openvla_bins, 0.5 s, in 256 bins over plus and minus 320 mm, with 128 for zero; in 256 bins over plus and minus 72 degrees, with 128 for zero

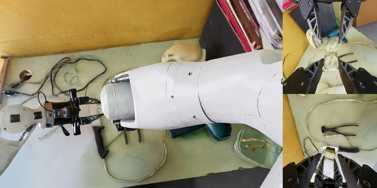R -95 41 634, -25 11 96, 13 99 -8, 49. L -142 50 672, 83 -5 56, 11 99 -8, 33. Camera 799, 0 -40 -91

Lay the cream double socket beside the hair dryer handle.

127 128 132 128 128 128 156 128 128 128 128 128 128 0
